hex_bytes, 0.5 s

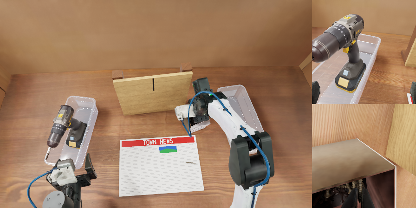R 161 859 413, -13 95 27, -20 -29 93, 5. L -288 724 171, -20 24 95, 98 -2 21, 95. Camera 933, -1 88 47, 100 1 0

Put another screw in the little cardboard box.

8117F97F98028067FFFFF800800800800800800000
